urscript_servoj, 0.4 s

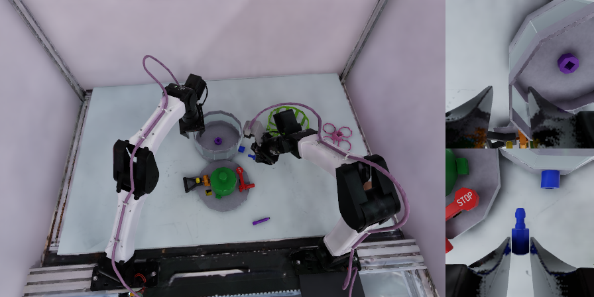R joints 16 98 59 -21 -31 -41, 349 -139 67, 28 61 -74, 91 -42 -1, 17. L joints -27 141 134 -69 -8 -29, 456 85 81, 28 0 -96, 6 -100 2, 36. Camera -91 5 923, 49 -2 -87, -7 -100 -1
servoj([0.2870, 1.7149, 1.0362, -0.3685, -0.5438, -0.7103]) # right
rq_move(203) # right
servoj([-0.4641, 2.4632, 2.3309, -1.1985, -0.1351, -0.5009]) # left
rq_move(145) # left

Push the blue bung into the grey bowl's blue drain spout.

servoj([0.2347, 1.8383, 1.0744, -0.2445, -0.5913, -0.7555]) # right
rq_move(245) # right
servoj([-0.4651, 2.4753, 2.3355, -1.2034, -0.1361, -0.5024]) # left
rq_move(149) # left
